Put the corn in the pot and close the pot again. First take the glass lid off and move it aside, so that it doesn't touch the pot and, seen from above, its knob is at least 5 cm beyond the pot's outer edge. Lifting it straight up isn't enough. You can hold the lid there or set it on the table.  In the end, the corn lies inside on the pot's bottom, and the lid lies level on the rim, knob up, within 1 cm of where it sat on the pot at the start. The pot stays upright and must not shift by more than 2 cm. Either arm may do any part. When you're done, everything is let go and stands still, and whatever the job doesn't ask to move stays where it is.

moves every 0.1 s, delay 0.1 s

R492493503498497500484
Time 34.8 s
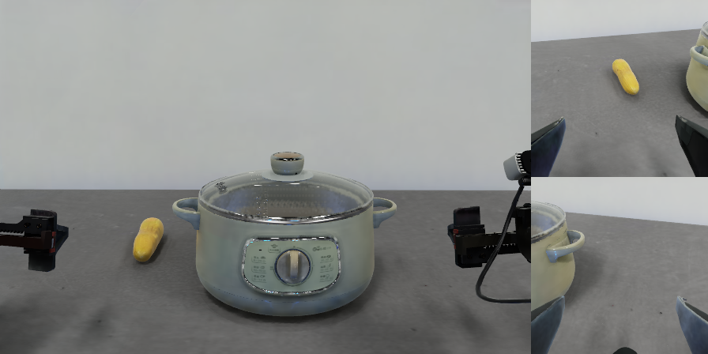C514 R566557396483525595598500517087 L434558396523525594597498477087

R484485505495495500484
R473472511493492500491
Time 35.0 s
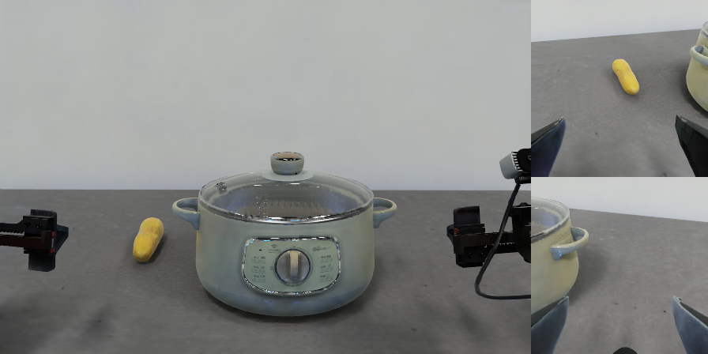C514 R561554397478531592597500523072 L434558396523525594597498477087

R467467514492491500500
R468472515492491499500
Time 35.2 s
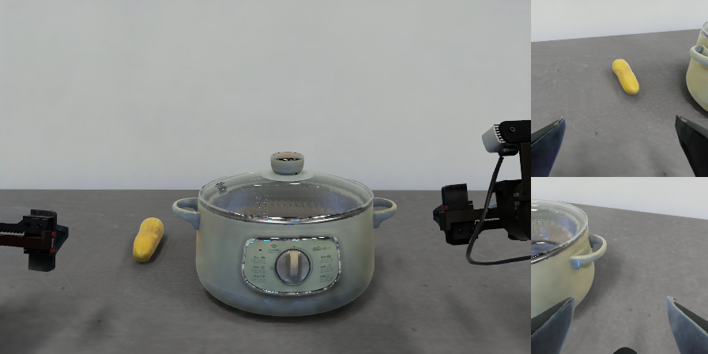C514 R556550399473535590596501529072 L434558396523525594597498477087

R472479514493493499500
R473485513493494498500
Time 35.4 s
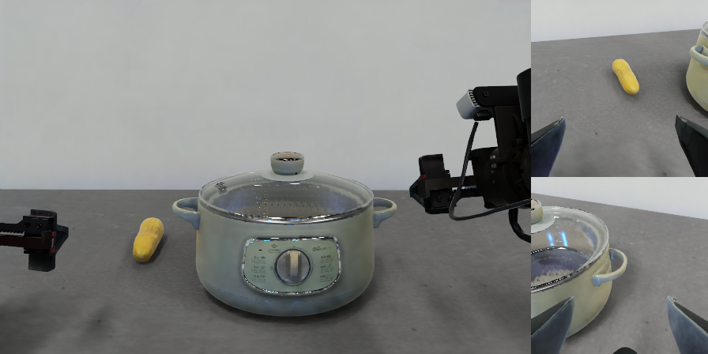C514 R550545402468539586594502534072 L434558396523525594597498477087

R472487512493494497500
R472488513493494497500
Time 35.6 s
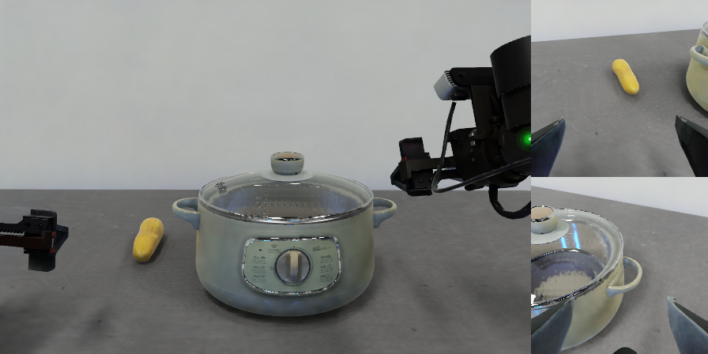C514 R543542405464545582592502539072 L434558396523525594597498477087

R472489513493494497500
R472489513493494497500
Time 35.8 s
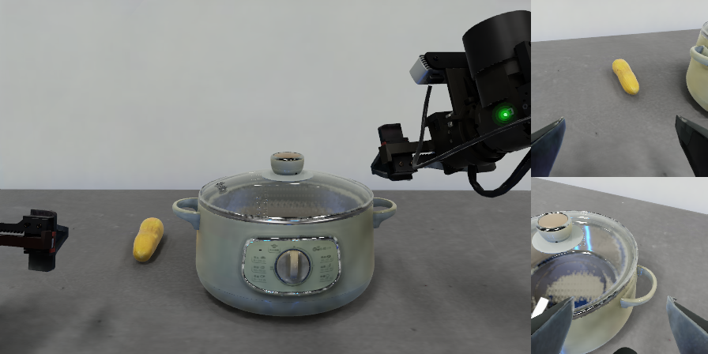C514 R539540407462548579591502542072 L434558396523525594597498477087

R471489513493494496500
R471490513493494496500
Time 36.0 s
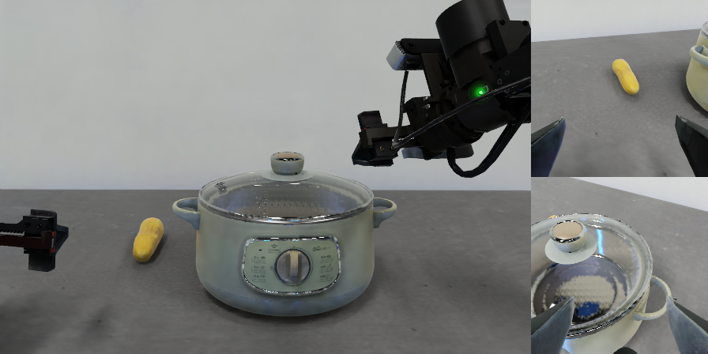C514 R533537409460552576589501546072 L434558396523525594597498477087

R472491512493494496500
R483495508495496497500
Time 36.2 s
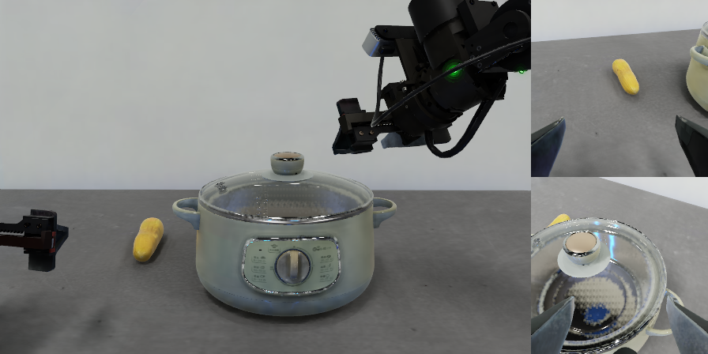C514 R528535412459556572587501549072 L434558396523525594597498477087

R485496506496496497500
R484496506496496497500
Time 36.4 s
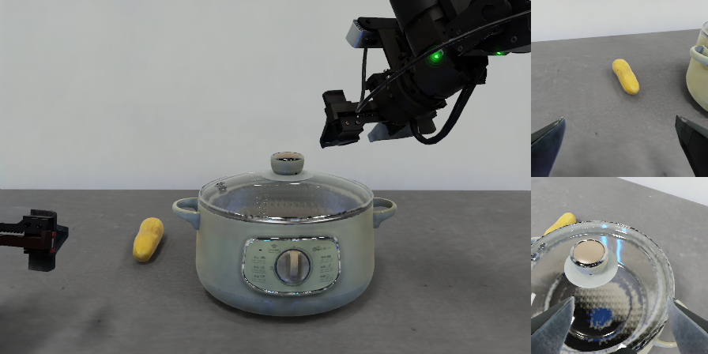C514 R526534414459558570586501550072 L434558396523525594597498477087

R482495506497495498500
R485496505497496498500
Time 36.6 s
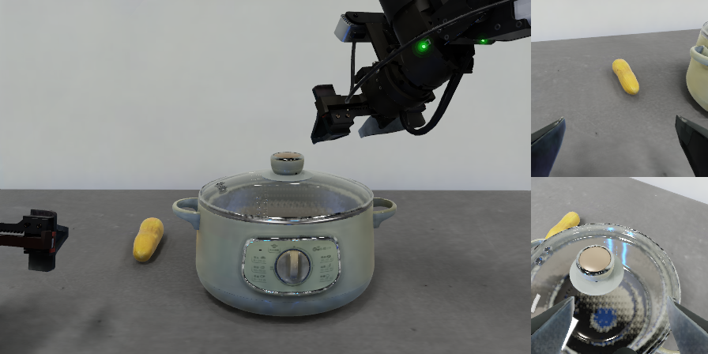C514 R523533415458560568585501553072 L434558396523525594597498477087

R487497504497496498500
R490498503497497498500
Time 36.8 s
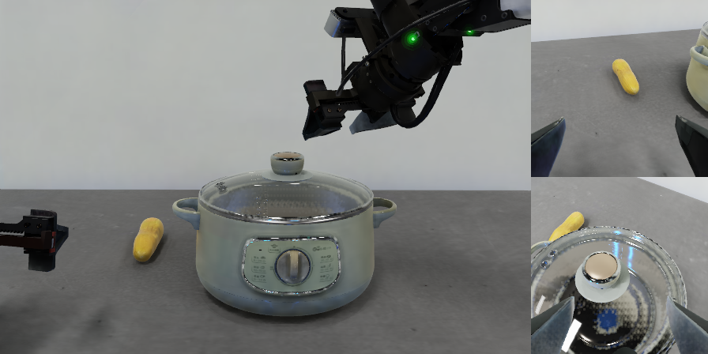C514 R520532416457561566584501554072 L434558396523525594597498477087

R491499502498497498500
R491499502498498498500
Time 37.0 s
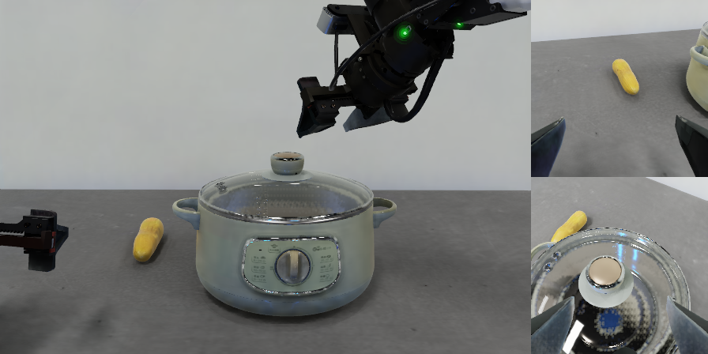C514 R519532417457563564583500555072 L434558396523525594597498477087

R491498502498498499500
R492498503498498499500
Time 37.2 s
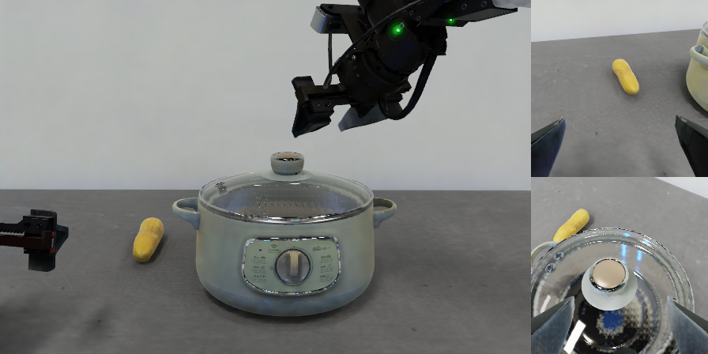C514 R517531417457564563583500556072 L434558396523525594597498477087

R494500502
R496501500
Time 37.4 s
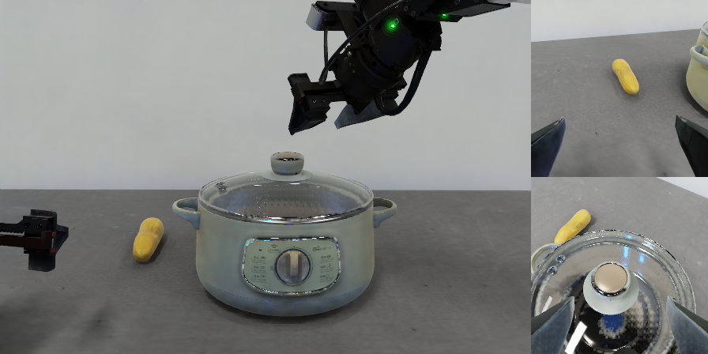C514 R517531418457565563583500556072 L434558396523525594597498477087

R497501500
R498501500
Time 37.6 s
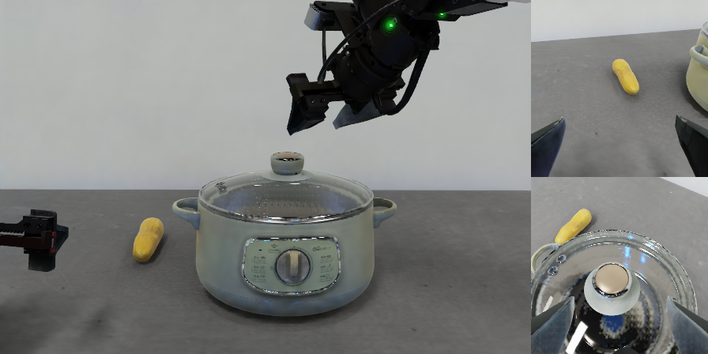C514 R517531418457565563582500557072 L434558396523525594597498477087

R498501500
R498501500
R498501500
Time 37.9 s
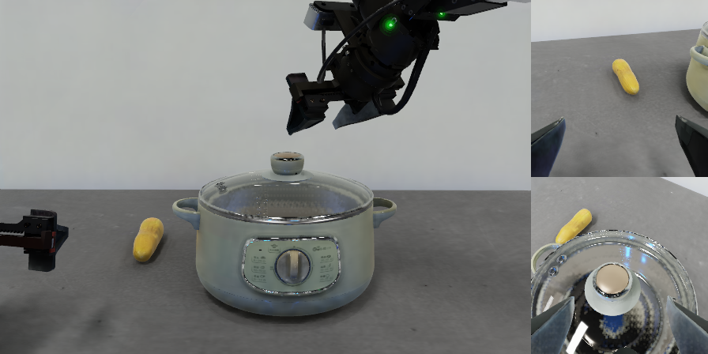C514 R516531418457565562582501557072 L434558396523525594597498477087

hold
hold
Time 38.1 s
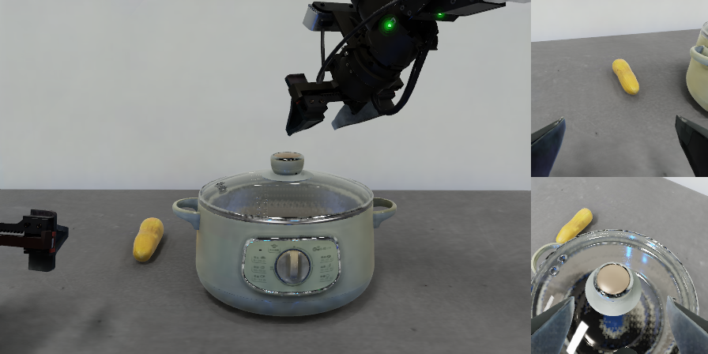C514 R516532418456565562582501557072 L434558396523525594597498477087

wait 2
R494511504500500500492
R488522507500500500492
R490518506500500500495
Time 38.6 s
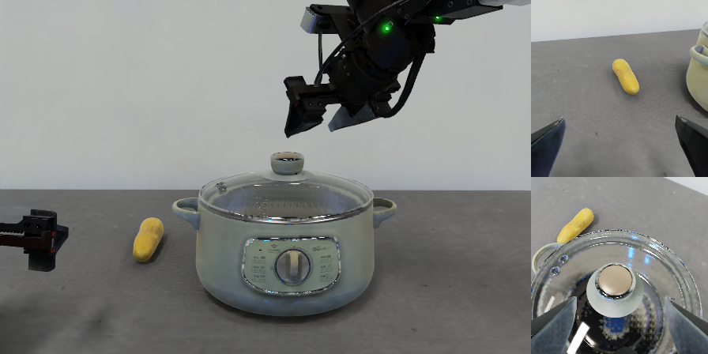C514 R514535419456566561581501558065 L434558396523525594597498477087

R492514510
R492509514
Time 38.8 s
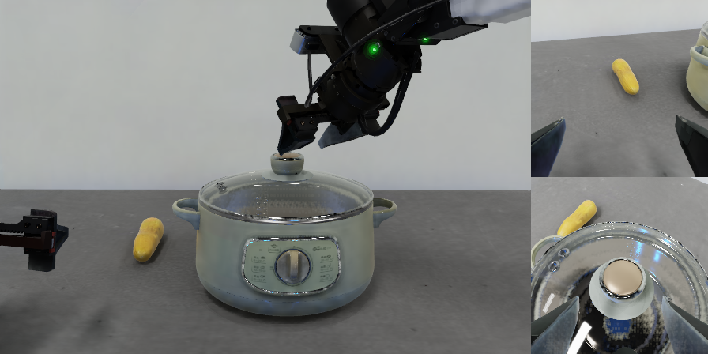C514 R512538420456566561581501559064 L434558396523525594597498477087

R492511514
R494508512
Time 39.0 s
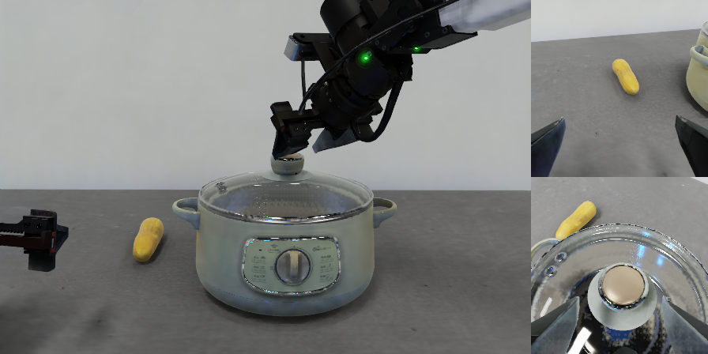C514 R510541422456567560581501558064 L434558396523525594597498477087

R496506511
R497504509
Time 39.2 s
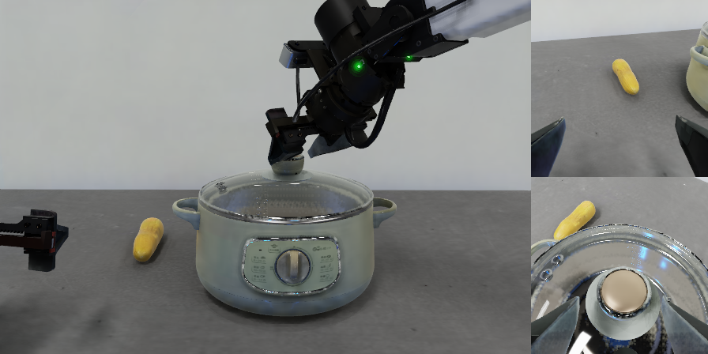C514 R509543423456566561581500558064 L434558396523525594597498477087

R497503508
R497503508
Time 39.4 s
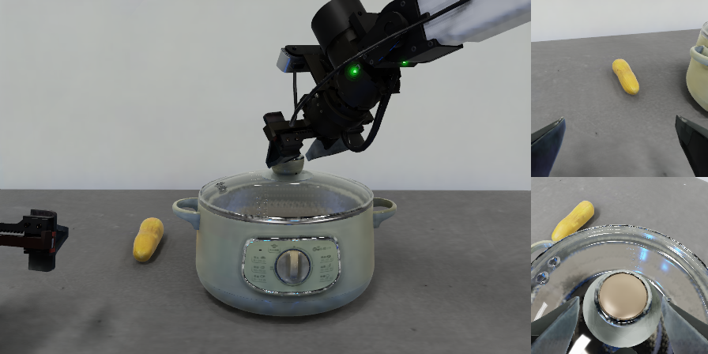C514 R509544425456566561581500558064 L434558396523525594597498477087

R497504508
R498504507
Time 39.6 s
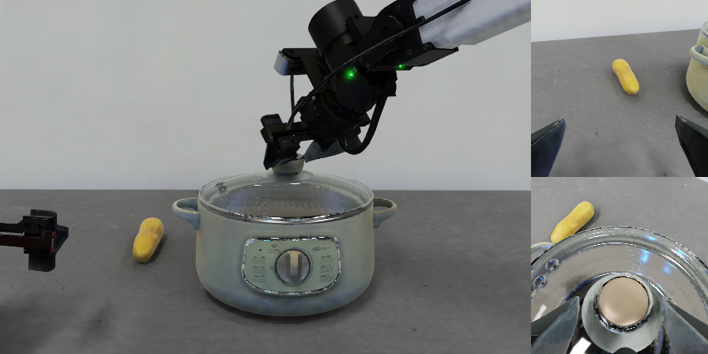C514 R508545426456566561581500558064 L434558396523525594597498477087

R499502506
R500501504501501501460
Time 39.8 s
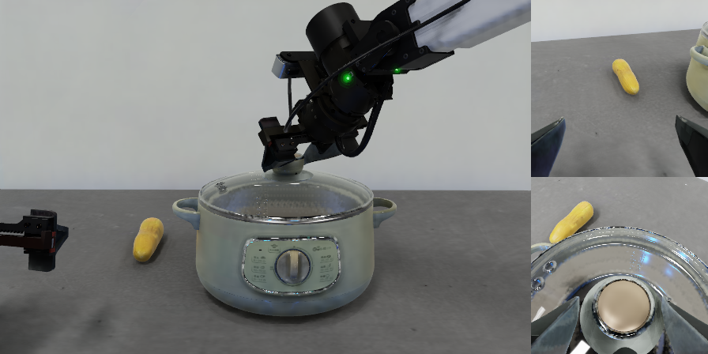C514 R508545426456566561581500558064 L434558396523525594597498477087

R500500503501501501460
R501500502501501500460
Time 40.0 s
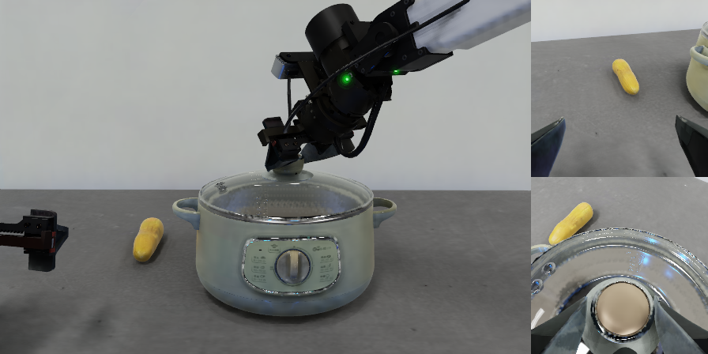C514 R508545427456566561582500558046 L434558396523525594597498477087

R500500501500501500460
R500500501500501501460
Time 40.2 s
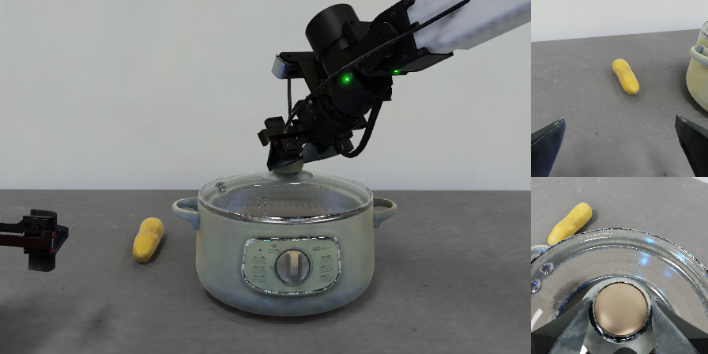C514 R508545427456566561582500558046 L434558396523525594597498477087

R500500501500501501460
hold
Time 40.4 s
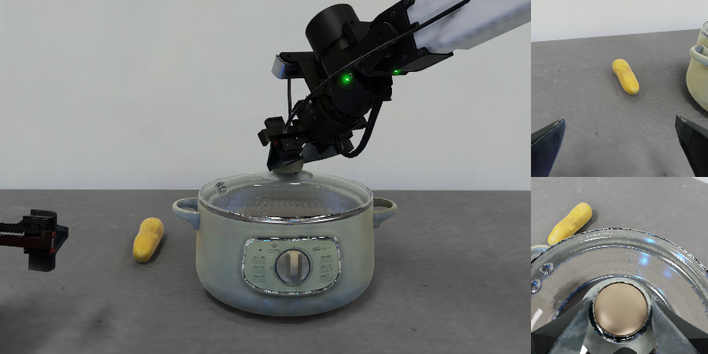C514 R508545427456566562582500558046 L434558396523525594597498477087

hold
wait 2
R500492501 L503501512494499501478
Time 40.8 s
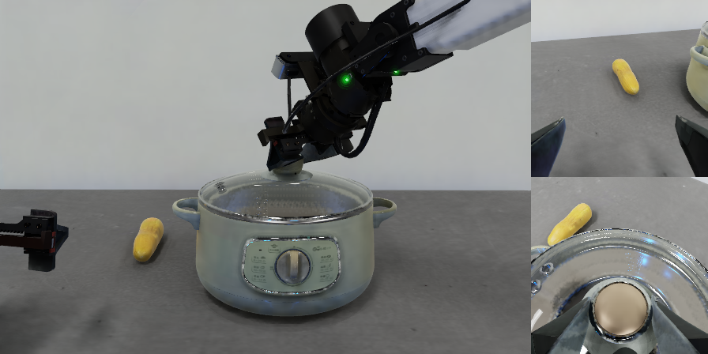C514 R507545427456566562582500557046 L434558396523525594597498477087

R500485501 L505502524488498502478
R505473504500501500490 L505496534487496503487
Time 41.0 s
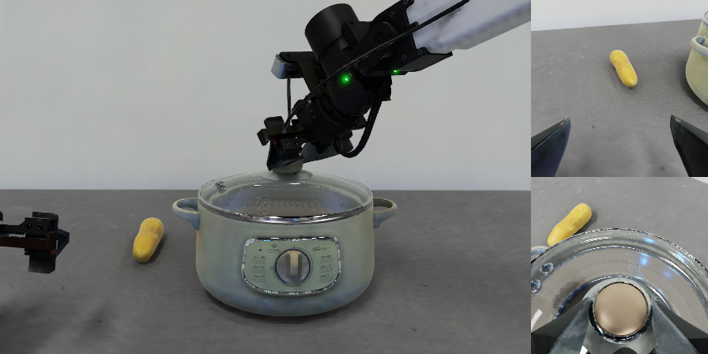C514 R508545427457567561582501557046 L435561399523536590597497476068

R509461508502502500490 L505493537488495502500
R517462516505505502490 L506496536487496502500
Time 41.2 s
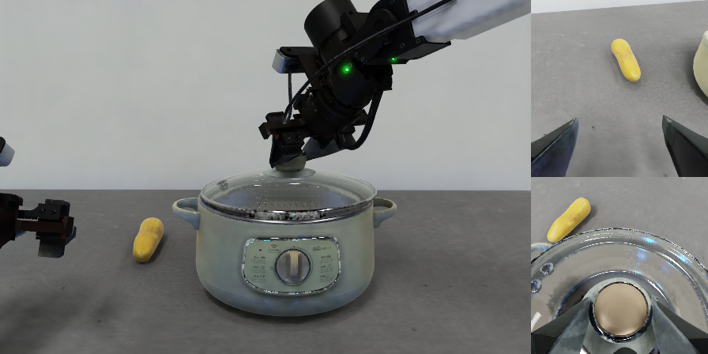C514 R510542427459570559583501556046 L436560406520545587598497479066

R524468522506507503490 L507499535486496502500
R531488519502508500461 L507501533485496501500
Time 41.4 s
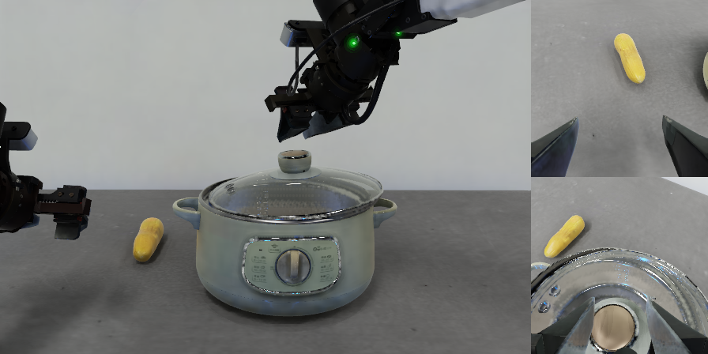C514 R513533432459564565586502552019 L438559413517553583598497481066

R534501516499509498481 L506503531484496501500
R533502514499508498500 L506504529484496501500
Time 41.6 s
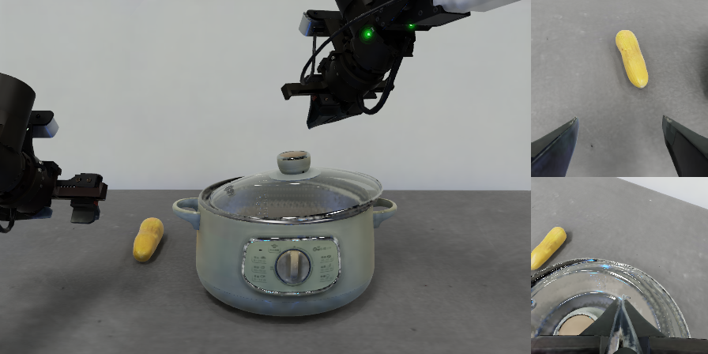C514 R520533435464564568589502546000 L439560420515561578599496484066

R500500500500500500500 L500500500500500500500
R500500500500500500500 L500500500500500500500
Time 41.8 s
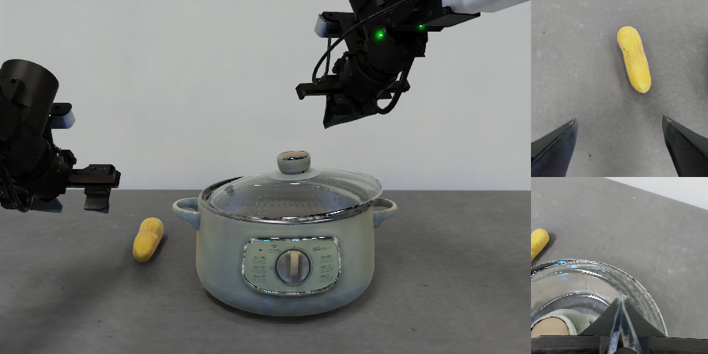C514 R523533437466564569590502543000 L439560422514564575599496485066

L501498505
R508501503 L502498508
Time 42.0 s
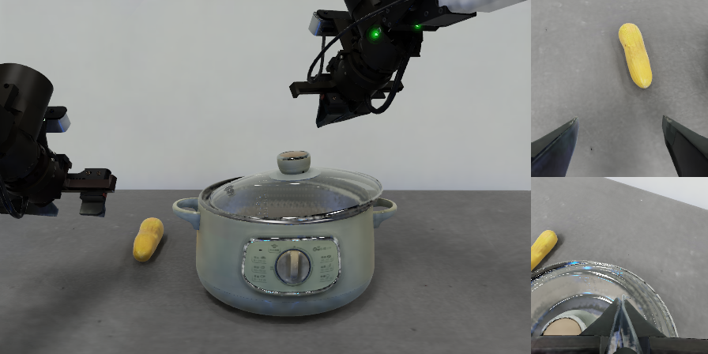C514 R522532437465563569590503543000 L439559423514564575599496485066

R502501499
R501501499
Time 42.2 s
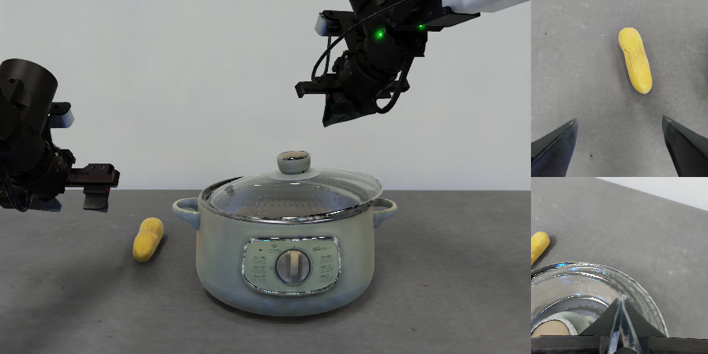C514 R523533437466563569591503542000 L439559423514564575599496485066

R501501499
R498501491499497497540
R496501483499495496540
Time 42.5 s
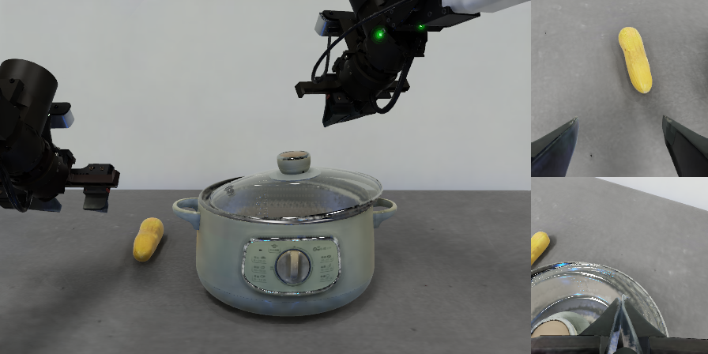C514 R522533437466564569590502543010 L439560423514565575599496485066

R494501475499494495540
R493501473499493495540
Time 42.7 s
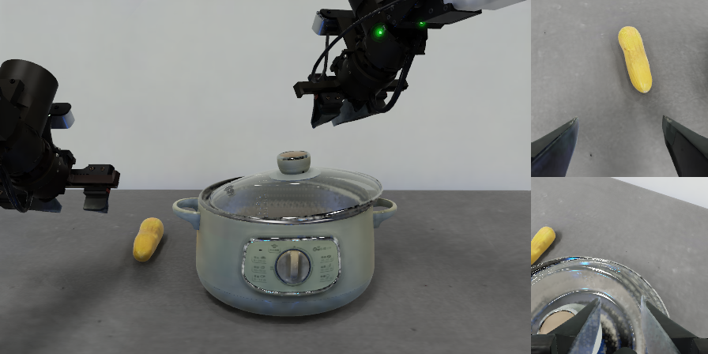C514 R521532432464565567589501547043 L439560423514565575599496485066

R493501474499494495528
R495501477499494495513
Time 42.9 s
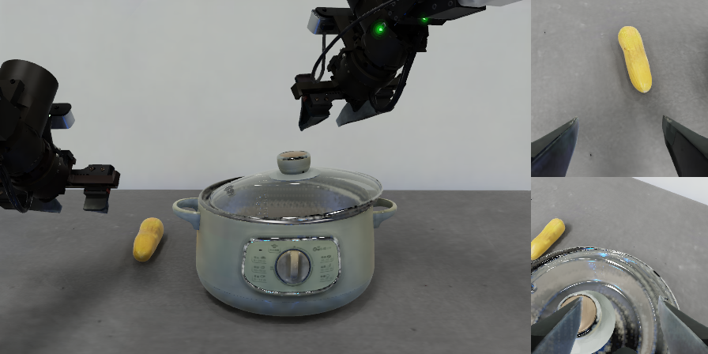C514 R519532427462566565586499551070 L439560423514565575599496485066

R497502481499495496500
R498502484499496496500
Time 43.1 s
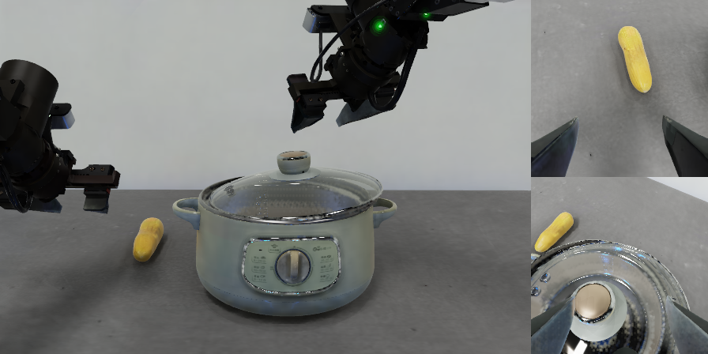C514 R518532423462567564585498553071 L439560423514565575599496485066

R498502487500497496500
R498502489500498497500
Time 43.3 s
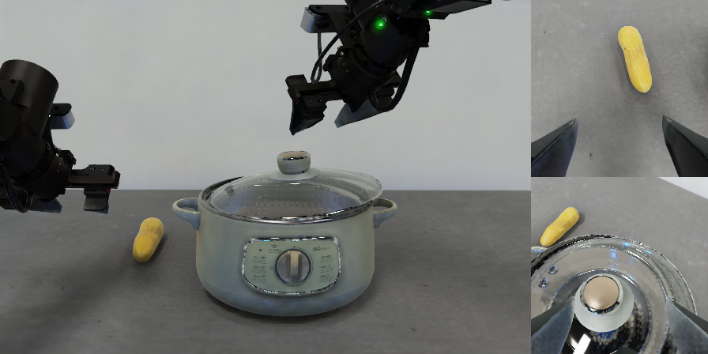C514 R517532422462567563584497555071 L439560423514565575599496485066

R499502491500498497500
R499501491499498497500
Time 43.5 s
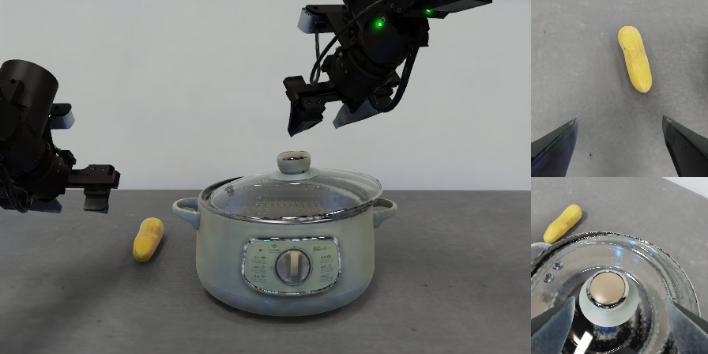C514 R517532420462568563583496556071 L439560423514565575599496485066

R500501491499498497500
R500500491500498498500
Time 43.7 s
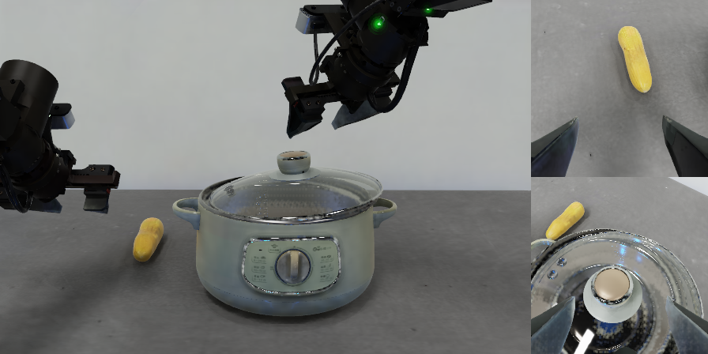C514 R516532419462569562583495556071 L439560423514565575599496485066

R500499494
R501501497
